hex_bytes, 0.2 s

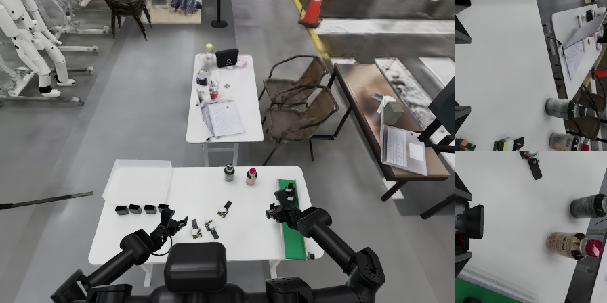R 266 1169 541, -30 79 54, 88 0 48, 55. L -214 1207 523, 35 51 79, 91 0 -41, 69. Camera 1307, 2 78 62, 100 -3 0

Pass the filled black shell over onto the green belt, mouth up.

7DC9737E970180D957DC37D86FE81D95A7F274A56F
